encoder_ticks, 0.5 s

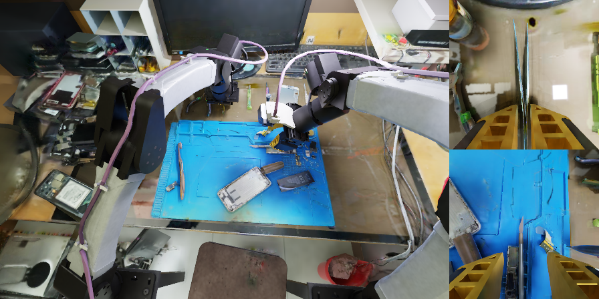R joints 13 112 79 -44 -33 -79, 374 -91 65, 6 57 -82, 99 6 12, 42. L joints -24 147 127 -47 -8 -21, 543 52 10, 41 -4 -91, -3 -100 3, 8. Camera 59 3 546, 48 6 -87, 7 -100 -3
2199,3321,2945,1551,1674,1152,42,1776,3719,3497,1511,1962,1811,8

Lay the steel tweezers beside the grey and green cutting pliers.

2199,3321,2945,1551,1674,1152,42,1781,3719,3500,1509,1941,1803,4
